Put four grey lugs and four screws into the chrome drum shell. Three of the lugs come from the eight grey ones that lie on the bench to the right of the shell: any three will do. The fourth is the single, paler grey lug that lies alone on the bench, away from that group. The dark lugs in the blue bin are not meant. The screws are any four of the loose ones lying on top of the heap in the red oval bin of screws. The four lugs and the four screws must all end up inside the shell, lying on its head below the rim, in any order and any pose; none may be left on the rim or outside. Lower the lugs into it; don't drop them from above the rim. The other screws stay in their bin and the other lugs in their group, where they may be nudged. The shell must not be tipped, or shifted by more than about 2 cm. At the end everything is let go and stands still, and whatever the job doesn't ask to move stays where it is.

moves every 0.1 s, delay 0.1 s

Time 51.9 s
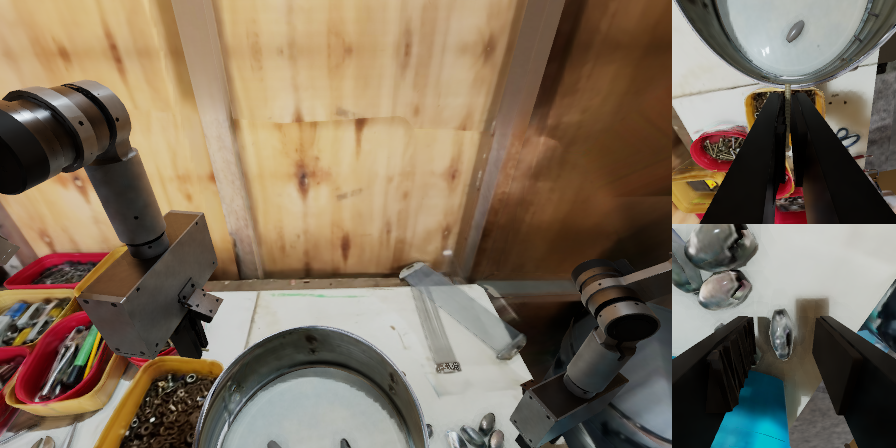C535 R582652309500600500593500538041e628523309 L451595312499600500486500401005e385540316 E500534

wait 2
L509511503499500500496e506505502
L530540509497499499496e522519506
L548575513e538536507
L553601511499503502496e549548505
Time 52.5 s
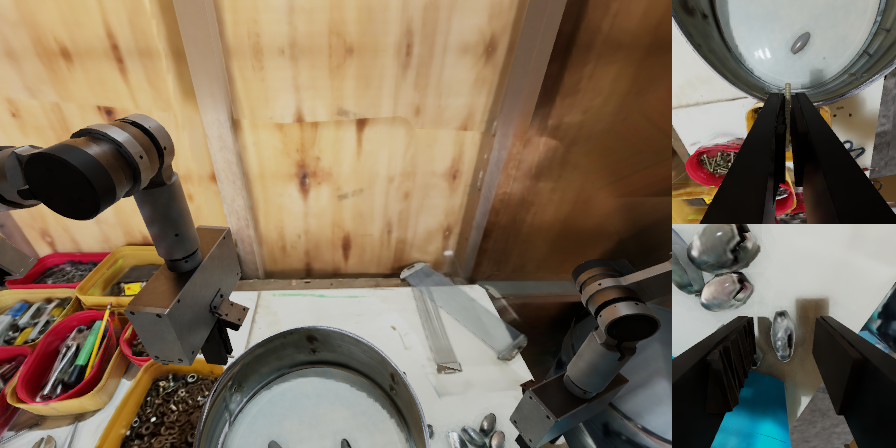C535 R581652309500600500593500538041e628523309 L461607316501600499487499401005e391546318 E500534

L548610502500506502496e550554498
L537599493501507501496e541550493
L520562491501506501496e525533493
L506525494e511513496
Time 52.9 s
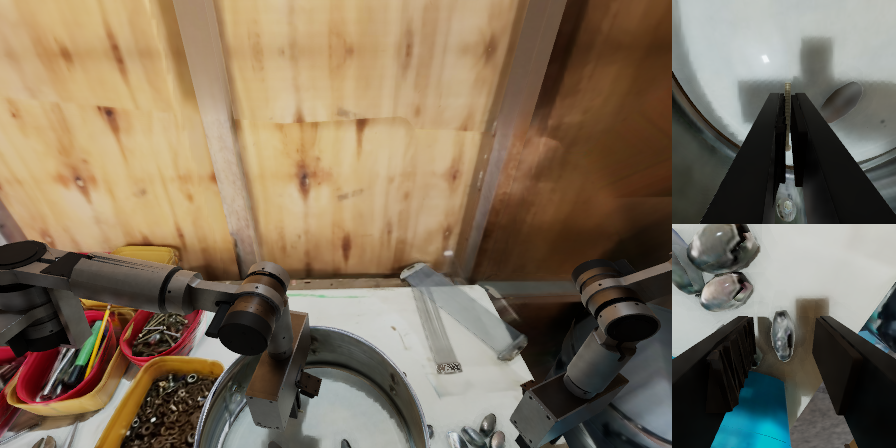C535 R582652309500600500593500538041e628523309 L480648317500600500479500402005e408565318 E500534

L501505498
hold
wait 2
R499506499500500500493 L499503500
R499511499500500500493 L499507501
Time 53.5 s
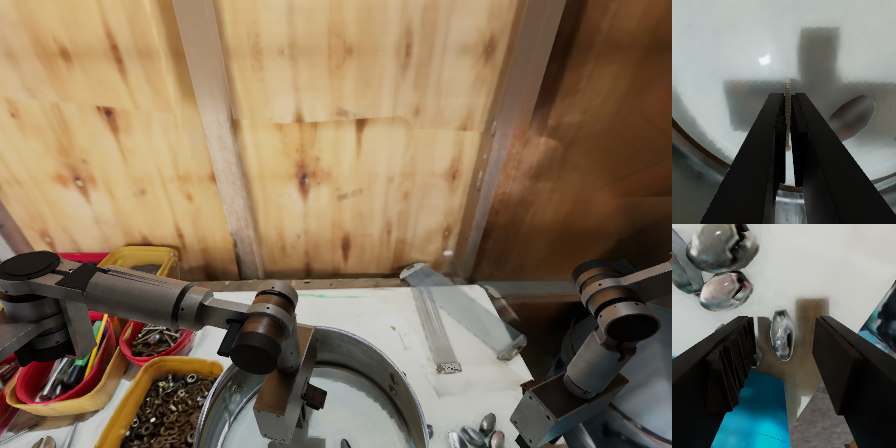C535 R581653309500600500593500538038e628524310 L481652316500600500478500402005e410568317 E500534

R499513498 L499508501
R500510498 L499506500
R500508499 L500507500
R500509500 L500509500
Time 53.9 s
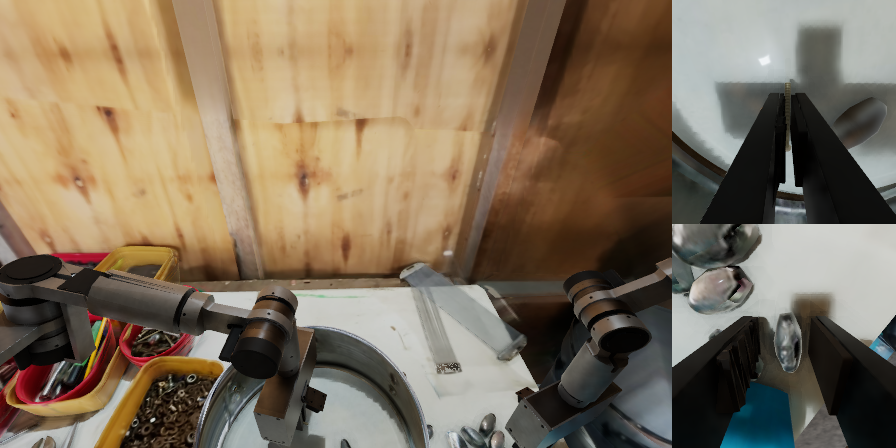C535 R581657308500600500592500538035e626526311 L481654317500600500478500402005e410569316 E500534

R500505499500500500465 L500505500500500501514
R500501499500500500465 L500501500500500501511
R500500500500500500480
R500500501500500500481
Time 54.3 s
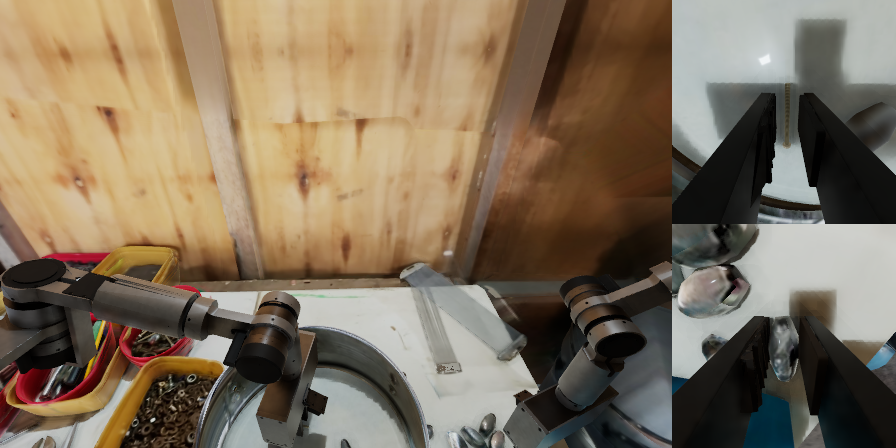C535 R581659308500600500593500538020e625527312 L481656317499600500478500402016e411569316 E500534

R500500500500500500481
hold
R499486500 L500476500
R498471500 L500453500
R494466501500498501490 L499445503500502499500
R490466501500497501490 L495446506500504499500
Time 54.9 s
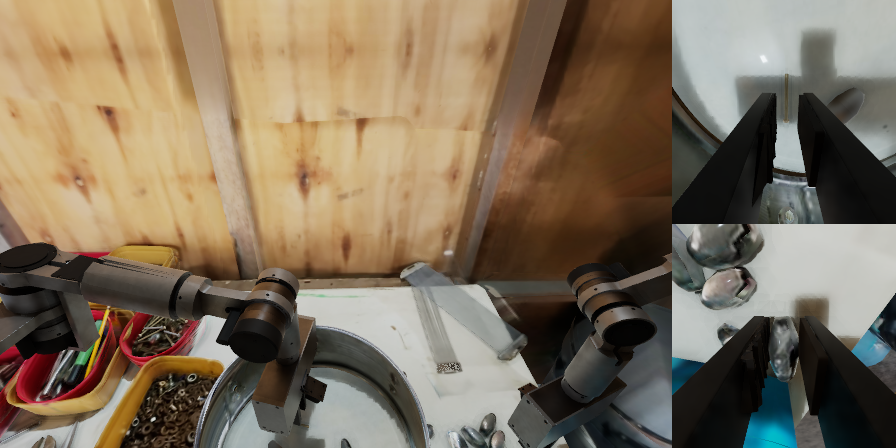C535 R580651308500600499592500538020e627523310 L480644317499600500477500403015e410563317 E500534

R483466500501496500490e497479491 L486449512501505499500
R478466499501495500490e491479493 L479452517501506500500
R471468497500495501490 L473459523500506500500
R464469496500495501490 L467465527500506499500
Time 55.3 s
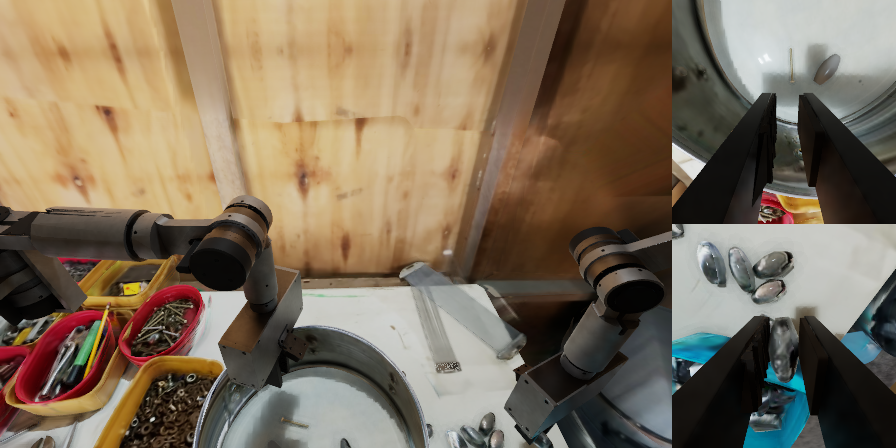C535 R573637307500600499590500544020e625515306 L473623322499600500469500405015e403552319 E500535

R457469496501494500490 L462468528500505499500
R452470495501494500490 L462470528500505500500
R451470495500495500490 L462470529501506500500
R452471494500495500490 L463469529501506499500
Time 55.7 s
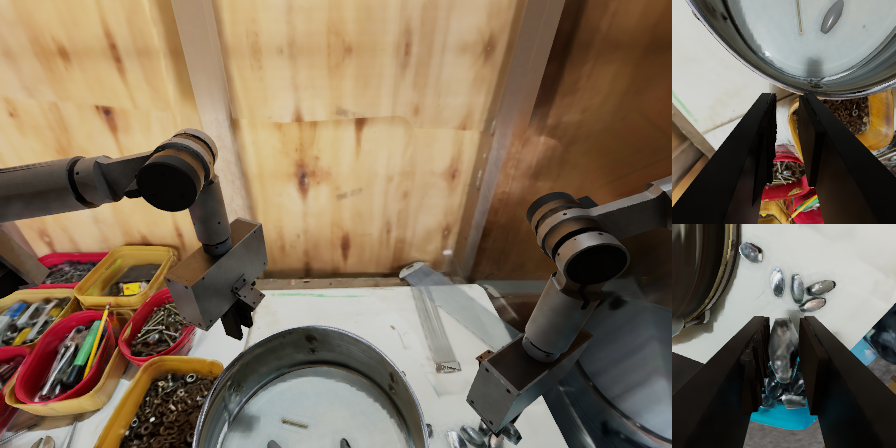C535 R554624304500600499586500551020e613510306 L456609334499600500459500409015e390546318 E500535

R452471494501494501490 L462469529500505499500
R453471494501494501490 L462470529500505500500
R453470495500495500490 L462470529500506500500
R452471494500494500490 L463469528500506499500
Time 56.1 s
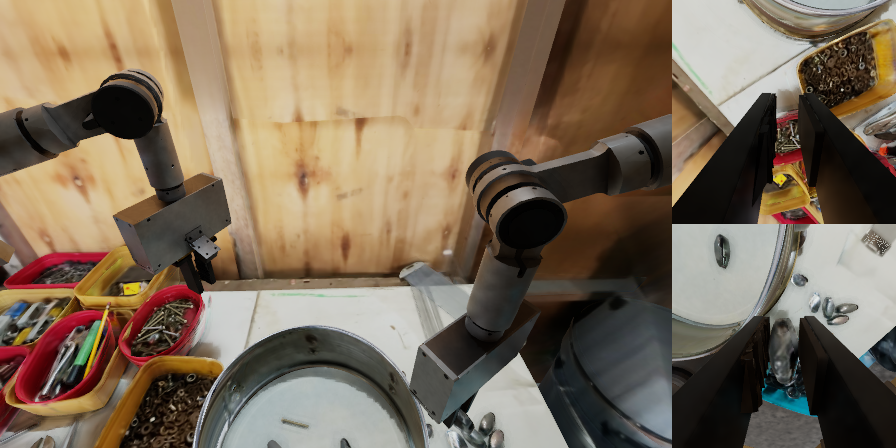C535 R534611302500600500582500557020e599506305 L439596347498600501450500413015e381542316 E500535

R473484496500497500490 L480482515
R493497499 L496496504
hold
hold
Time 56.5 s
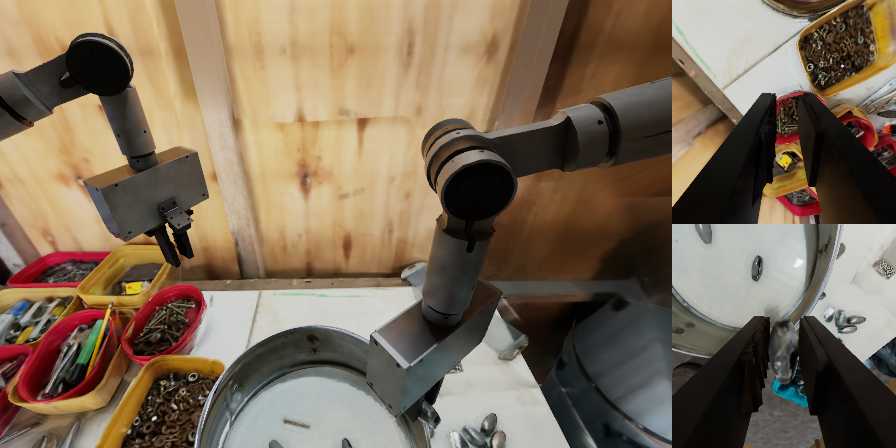C535 R524605301500600500580500560020e590505303 L432590352499600501447500415015e378539315 E500535

hold
L499512504e499506501
L494542517499498498500e495521501
L483578528498497498500e488538500
L468602530e484548497
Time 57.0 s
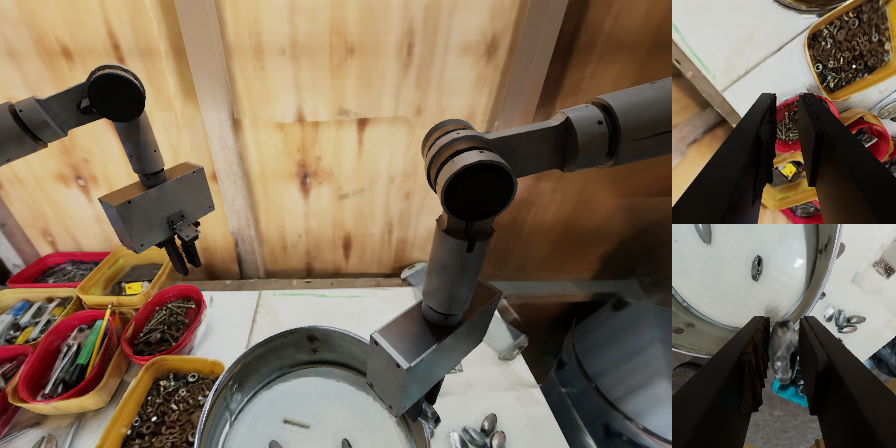C535 R524605301500600500580500560020e590505303 L431603357502600500448501415015e376545315 E500534

L456608523e481549493
L452594512500499503500e481541490
L463561504500500504500e486525492
L485524499e495510497
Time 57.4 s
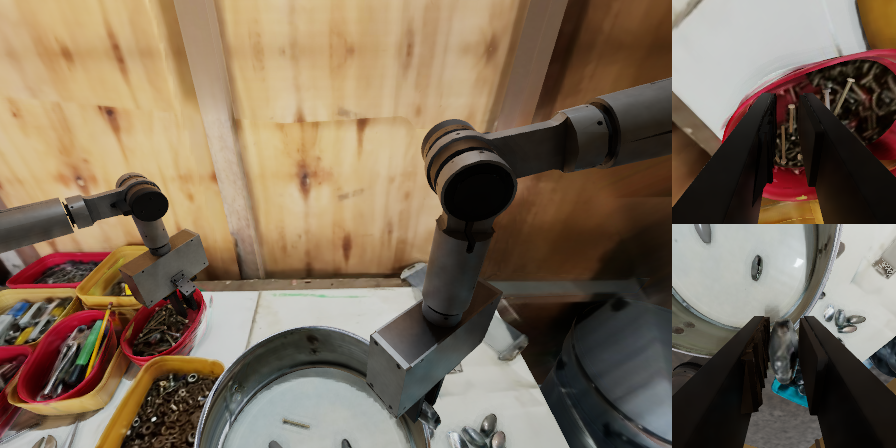C535 R524605301500600500580500560020e590505303 L415640367501600501449501414015e370562312 E500534

L486522501e497509498
L493513500e499505499
L494509498e498504499
L482525496497498505500e500509499
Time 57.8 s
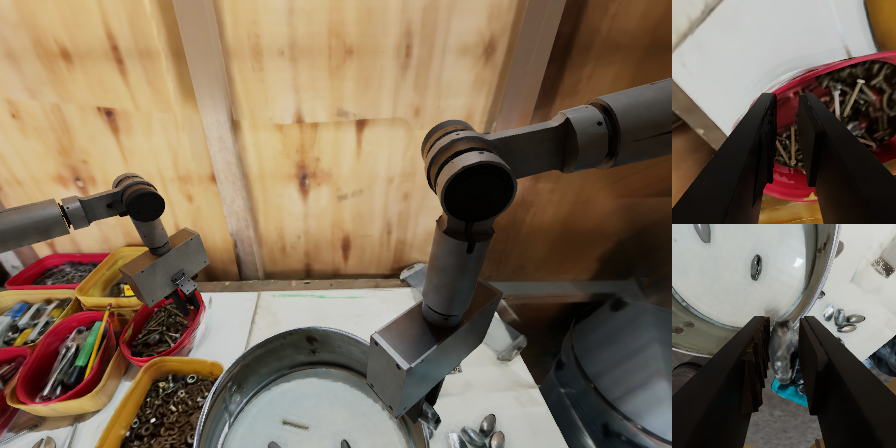C535 R524605301500600500580500560020e590505303 L416641368503600503447504415015e369562312 E500534

L488514496498499503500e499505499
L487516494498500504500e499506499
L496508497
L484521491496500505500e501508499
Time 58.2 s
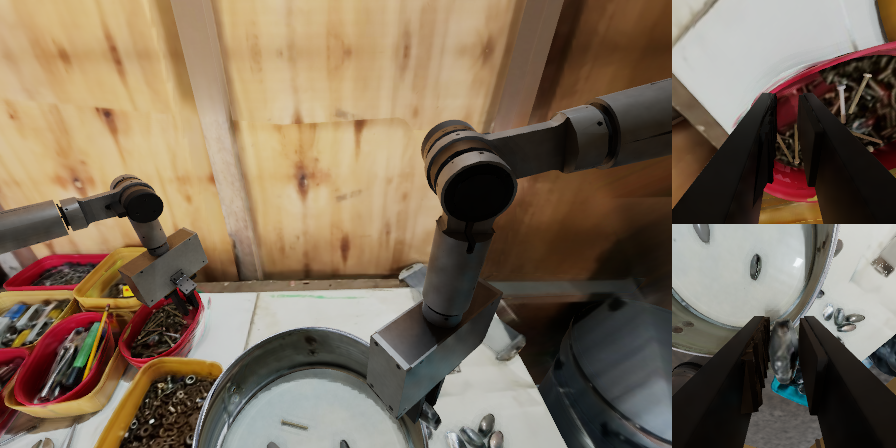C535 R524605301500600500580500560020e590505303 L415641369503600504449505414015e369563312 E500534

L489515492497500503500e500506500
L496508497
L496507496
R499502500 L497507497
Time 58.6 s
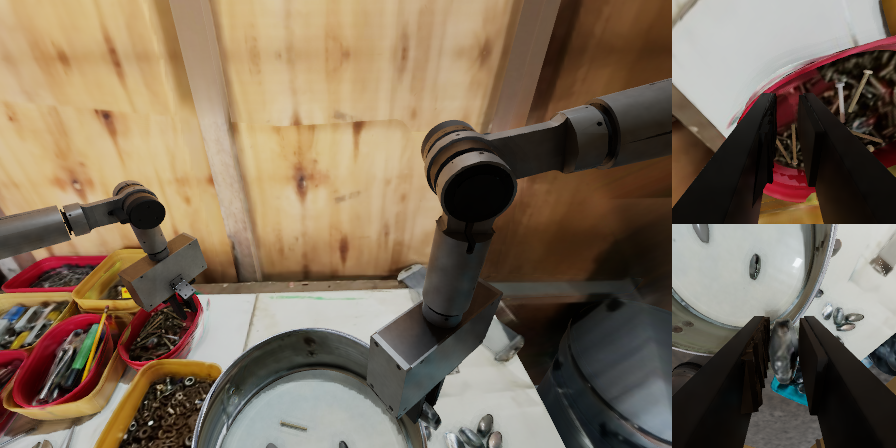C535 R524605301500600500580500560020e590504303 L413642370502600504448504414015e369563312 E500534

R499502500 L497507497
R500503500 L497507497
R500503500 L497507497
R499502500 L497507497
R499502500 L496507497
R500503501 L496507497
R499503501 L497507497
R499503500 L497507496
R499503500 L496507496
R499502500 L496507497
R499502500 L497507497
